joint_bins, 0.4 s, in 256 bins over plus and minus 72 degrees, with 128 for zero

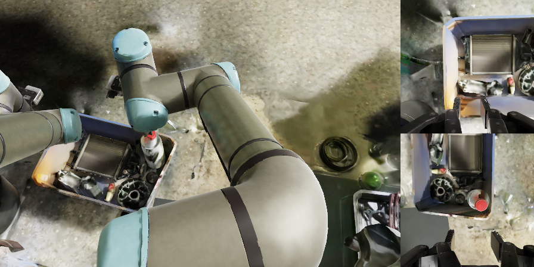R joints 115 -45 78 -122 -90 121, 601 203 383, 0 0 -100, 100 -9 0, 52. L joints 106 -51 108 -149 -88 -157, 528 526 301, 3 4 -100, -11 -99 -4, 30. Camera 182 -8 1219, 44 8 -89, 18 -98 0

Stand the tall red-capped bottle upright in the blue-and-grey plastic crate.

done
